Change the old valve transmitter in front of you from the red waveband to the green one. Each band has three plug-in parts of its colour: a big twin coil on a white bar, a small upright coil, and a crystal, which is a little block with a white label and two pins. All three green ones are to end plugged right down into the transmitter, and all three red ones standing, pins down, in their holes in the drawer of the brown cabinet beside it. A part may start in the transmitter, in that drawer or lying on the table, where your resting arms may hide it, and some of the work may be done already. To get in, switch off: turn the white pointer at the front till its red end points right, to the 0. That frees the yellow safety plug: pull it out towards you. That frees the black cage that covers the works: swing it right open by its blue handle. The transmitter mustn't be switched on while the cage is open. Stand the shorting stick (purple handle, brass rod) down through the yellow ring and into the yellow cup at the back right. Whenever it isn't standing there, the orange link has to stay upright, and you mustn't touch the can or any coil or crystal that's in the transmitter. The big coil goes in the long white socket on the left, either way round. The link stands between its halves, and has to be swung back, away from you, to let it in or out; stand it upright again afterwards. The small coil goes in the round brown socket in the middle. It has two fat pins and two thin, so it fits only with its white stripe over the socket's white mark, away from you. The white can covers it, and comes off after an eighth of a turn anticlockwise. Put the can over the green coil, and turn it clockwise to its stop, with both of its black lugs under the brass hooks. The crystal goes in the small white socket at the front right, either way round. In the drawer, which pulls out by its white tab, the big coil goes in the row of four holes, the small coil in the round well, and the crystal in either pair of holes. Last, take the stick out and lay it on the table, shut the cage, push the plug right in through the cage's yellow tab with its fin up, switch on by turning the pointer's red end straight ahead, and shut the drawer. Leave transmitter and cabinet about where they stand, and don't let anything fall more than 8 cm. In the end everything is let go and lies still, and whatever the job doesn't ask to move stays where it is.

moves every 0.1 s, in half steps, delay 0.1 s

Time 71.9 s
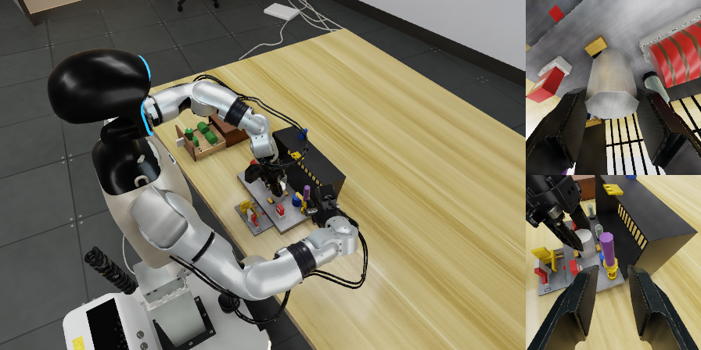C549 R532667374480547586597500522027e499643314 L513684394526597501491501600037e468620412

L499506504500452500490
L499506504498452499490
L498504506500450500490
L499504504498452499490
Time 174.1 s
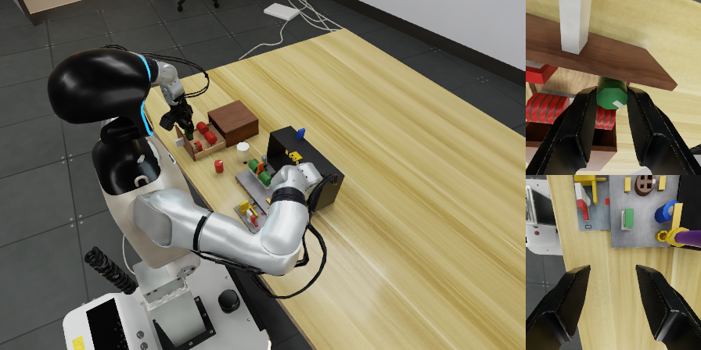C549 R515669365484596522585502553043e507617314 L442683456508599510425499566024e414611429

L518440489496506492490
L533428484495512490490
L566420468496526488490
L590422455496538488490
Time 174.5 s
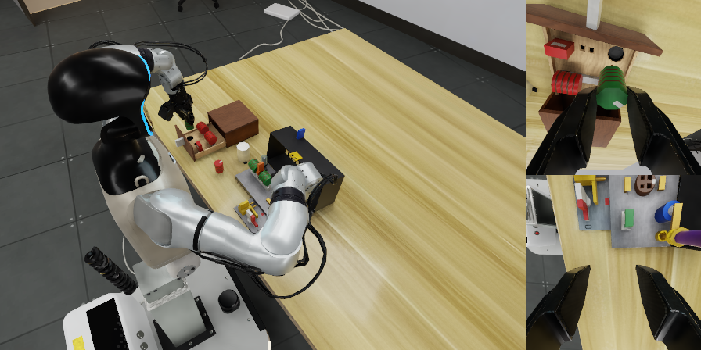C549 R515669365484596522585502553043e507617314 L447672454513599510429502571024e414608429

L614440440493550489490
L622456436494554492490
L623468433496552494490
L623470433499550496490
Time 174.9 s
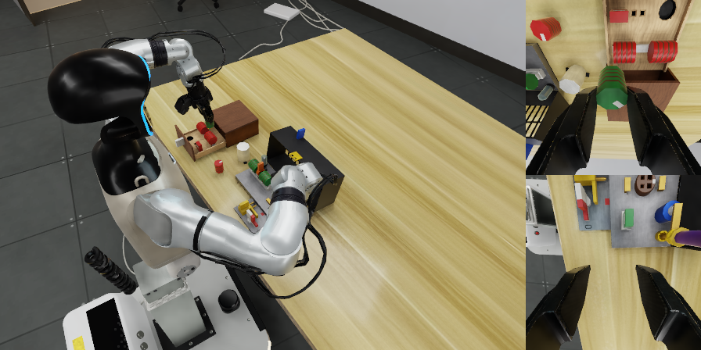C549 R515669365484596522585502553043e507617314 L467664444519598502456507589023e424608430

L621472426501548496490
L619470425502546494490
L613470418502542494490
L609470417505538493490
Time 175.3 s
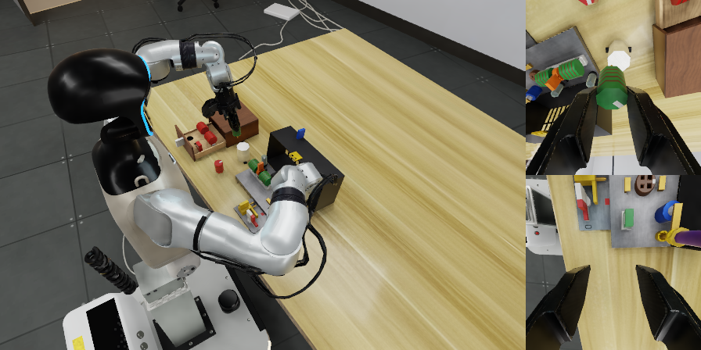C549 R515669365484596522585502553043e507617314 L488661429519598496484507599023e442608429

L602476408506536496490
L595482404505532498490
L580502397503528499490
L570518395502524501490
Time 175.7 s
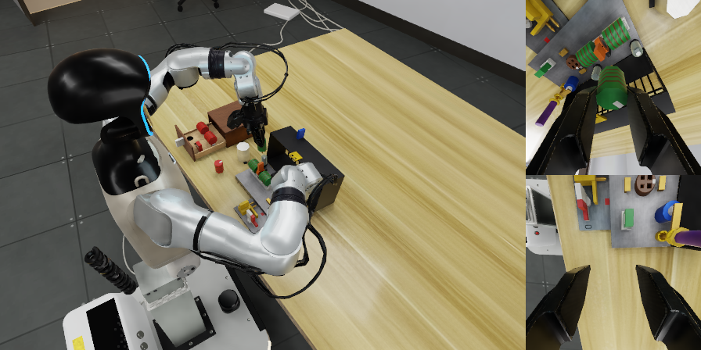C549 R515669365484596522585502553043e507617314 L504661411518598493507505600023e459608420

L552542404503518503490
L543556413504516506490
L523556451507508505490
L513552475511504504490
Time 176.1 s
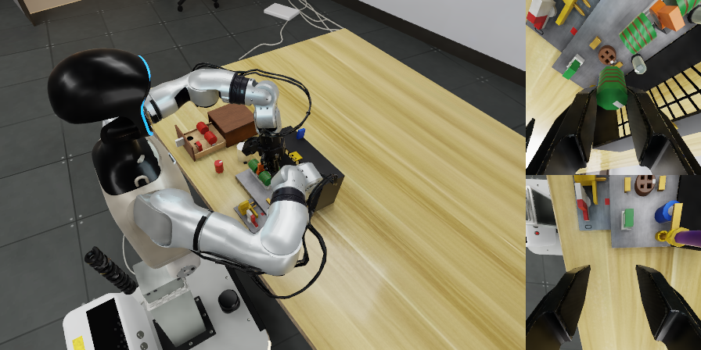C549 R515669365484596522585502553043e507617314 L511671393512599492519506598024e469613409

L509536499508500501490
L508528501
L508510507
L506500502
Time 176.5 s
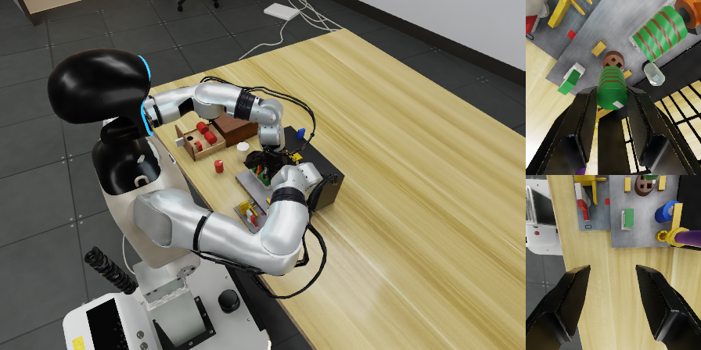C549 R515669365484596522585502553043e507617314 L511678394511599495518503598024e472617406

L506494500
L504494499
L504494499
L504492499
L504492499
L504492499
L504492499
L504492499
L504492501
L504492499
L504492499
L502500501
L501504503
L502508501
L503510503
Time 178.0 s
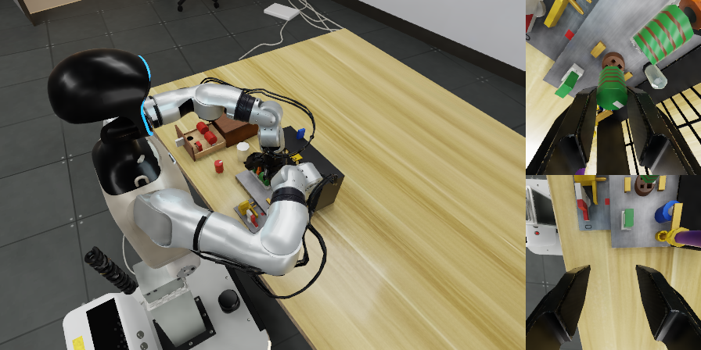C549 R515669365484596522585502553043e507617314 L511679393511599495518503598024e472618406

L504512501
L503512499
L504504501
L504498501
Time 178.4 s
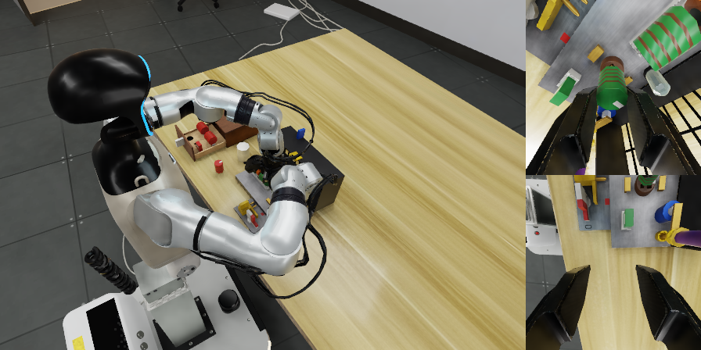C549 R515669365484596522585502553043e507617314 L511681394511599496518502598024e472619406

L504496499
L504496499
L504496499
L504496501
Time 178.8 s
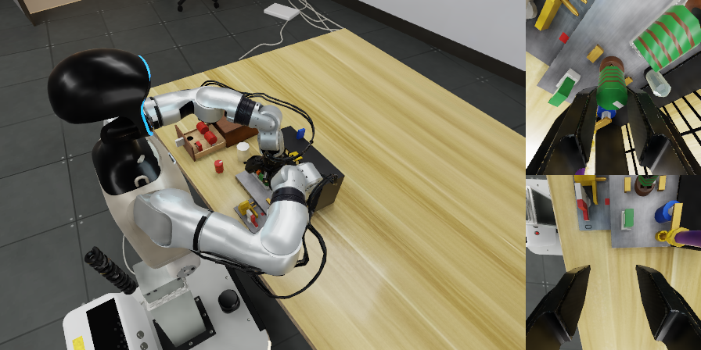C549 R515669365484596522585502553043e507617314 L511681394511599495518502598024e472619406

L502496501
L502496501
L503496499
L503496499
L503496499
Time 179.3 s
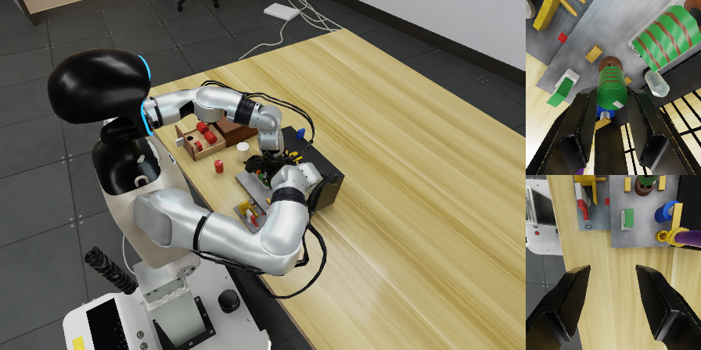C549 R515669365484596522585502553043e507617314 L511682394512599496518502598024e472619405

L503496497
L503496497
L503500497
L503504497
L504508499
L504510499
L503506499
hold
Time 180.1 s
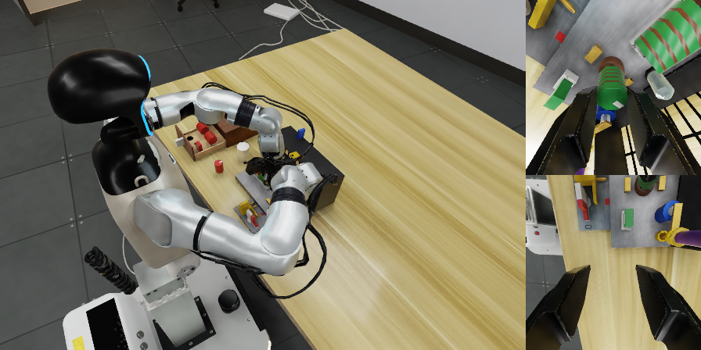C549 R515669365484596522585502553043e507617314 L512683394512599496518502598024e472620405

hold
hold
L501504498
L501510498
L500512500
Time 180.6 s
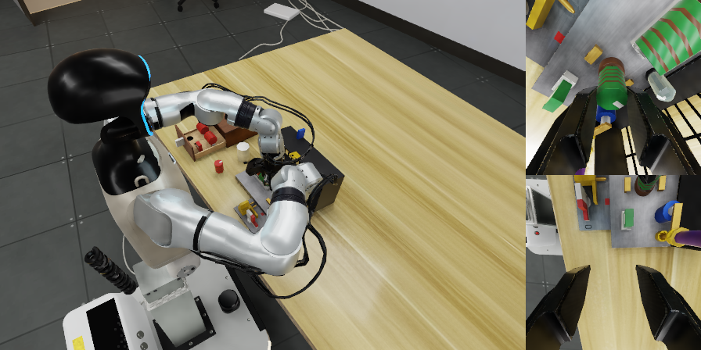C549 R515669365484596522585502553043e507617314 L512684394512599496518502598024e472621405

L500508500
L500504500
L500504500
L500504500
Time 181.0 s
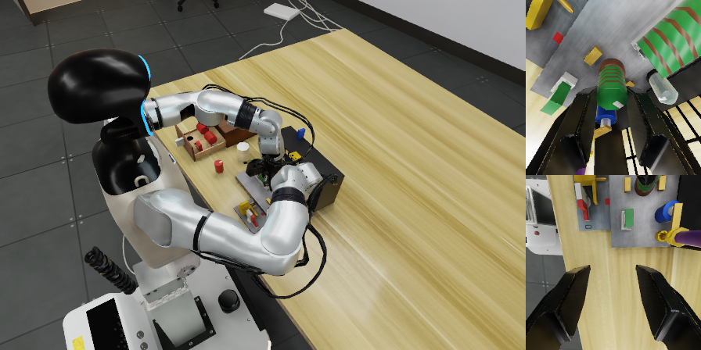C549 R515669365484596522585502553043e507617314 L512684394512599496518502598024e472621405

L500504500
L500504500
L500504500
L500504500
L500504500
L500504500
L500504500
L500504500
L500504500
L500502500
L500500500
L500500500503502499515
L500500500503502499515
L500500500500502500513
hold
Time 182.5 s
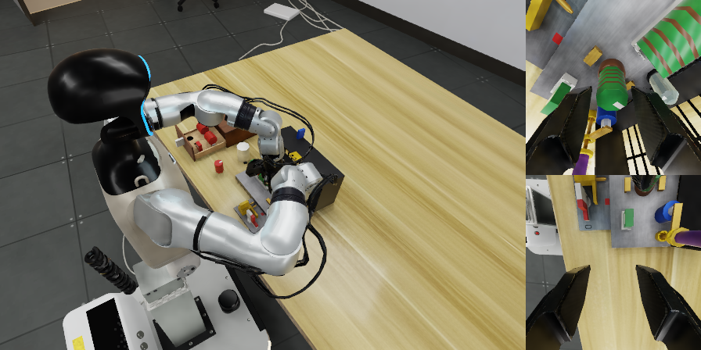C549 R515669365484596522585502553043e507617314 L512685394512599496519501598037e472621405

hold
hold
hold
L501484503
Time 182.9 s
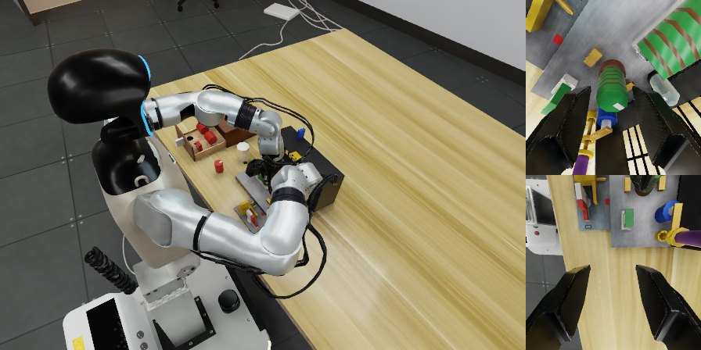C549 R515669365484596522585502553043e507617314 L512685394512599496519502598037e472620405

L499470502
L496452499
L492444493
L491448490
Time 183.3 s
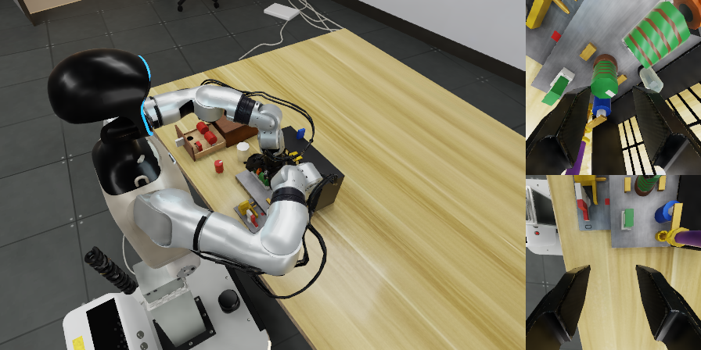C549 R515669365484596522585502553043e507617314 L512678395513599498519500598037e471618406

L491456489
L488462515499494497500
L485466543500488494500
L463468570500478494500
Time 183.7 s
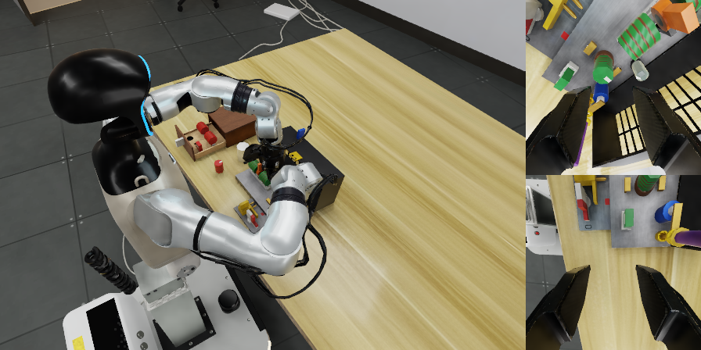C549 R515669365484596522585502553043e507617314 L510671400514599500515498599037e467613412

L443472573498474495500
L411494560489466502500
L394514537482464509500
L384532523483456513505
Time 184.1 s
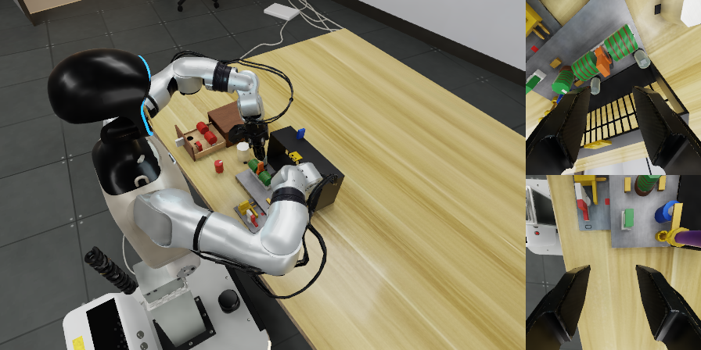C549 R515669365484596522585502553043e507617314 L496670415514599501493500600037e454612424

L385540521487450514505
L394540518490448516500
L404538515495450515500
L425530508496460511500
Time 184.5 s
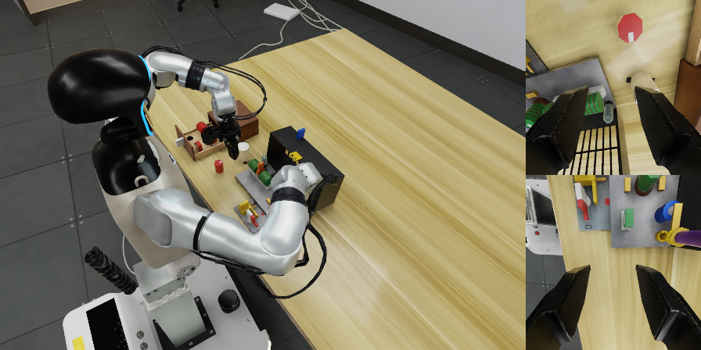C549 R515669365484596522585502553043e507617314 L477676421505600500463502593041e439613431

L441524505497466509500
L469514498498482506500
L486506493497492503500
L497502490
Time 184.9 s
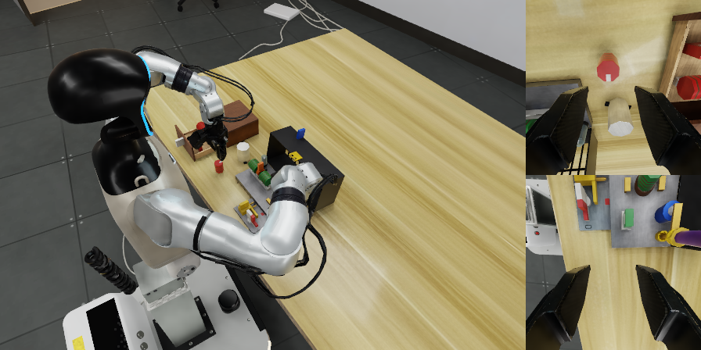C549 R515669365484596522585502553043e507617314 L470679423501600501451500587041e433613432

L496500492
L496500492
L496500492
L498502493
L498502493
L498502493
L496500492
L496500492
L498500493
L499500496
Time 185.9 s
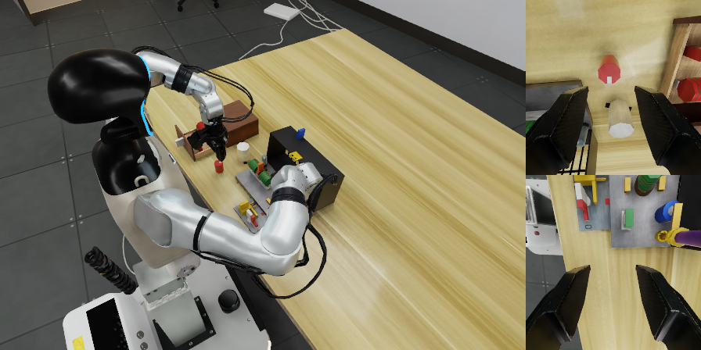C549 R515669365484596522585502553043e507617314 L470679422501600500450500587041e433614432

L499500496
L499500496
L499500496
L498518495497498501495
L498530495498498499495
L501536498
L502526505
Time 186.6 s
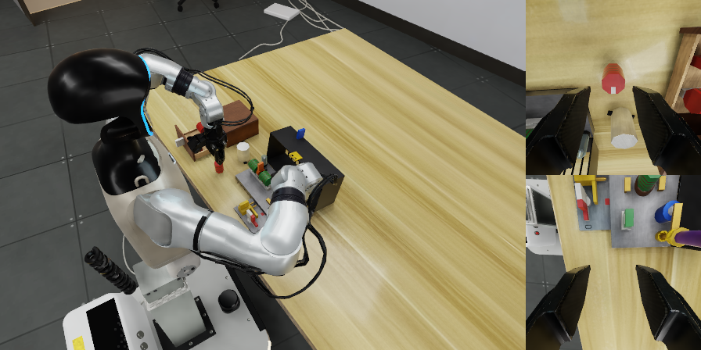C549 R515669365484596522585502553043e507617314 L469683421500600498450502586037e433615432

L502522505
L500518506
L501520504
L501518504
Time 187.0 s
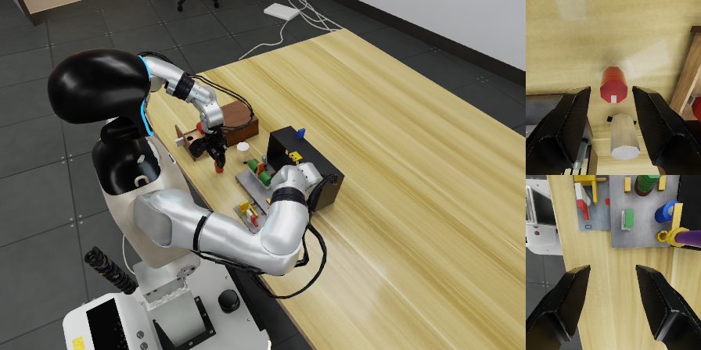C549 R515669365484596522585502553043e507617314 L469687421500600498450502586037e434617432

L501518504
L500518506
L501514504
L501508504502502501463
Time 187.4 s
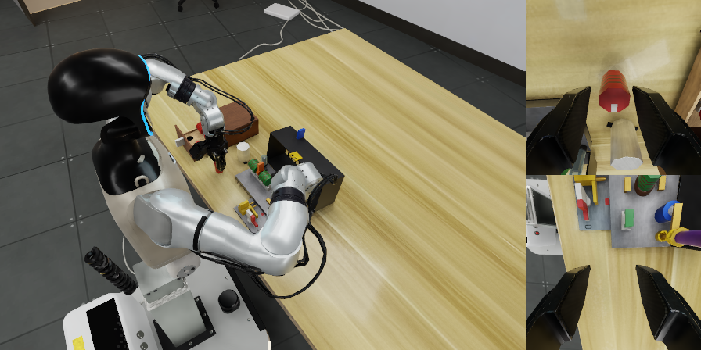C549 R515669365484596522585502553043e507617314 L469690421500600498450502586037e435619432

L499504504502502501463
L499502504502502501477
L499502504502500501478
L499502504502500501478
